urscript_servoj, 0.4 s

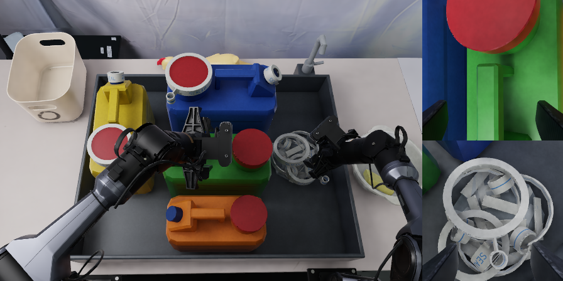R joints -8 91 -52 29 45 -71, 328 -272 128, 33 28 -90, 68 -74 2, 61. L joints -42 91 -83 -3 57 56, 292 16 262, 37 -37 -85, -91 5 -41, 75. Camera 2 23 920, 42 -2 -91, -2 -100 1
servoj([-0.1467, 1.5857, -0.9044, 0.5105, 0.7841, -1.2478]) # right
rq_move(98) # right
servoj([-0.7269, 1.5856, -1.4415, -0.0591, 0.9906, 0.9847]) # left
rq_move(64) # left

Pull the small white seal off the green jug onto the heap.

servoj([-0.0805, 1.4815, -1.0249, 0.5086, 0.9635, -1.1972]) # right
servoj([-0.7637, 1.5025, -1.3947, 0.0526, 1.0201, 1.0183]) # left
rq_move(61) # left
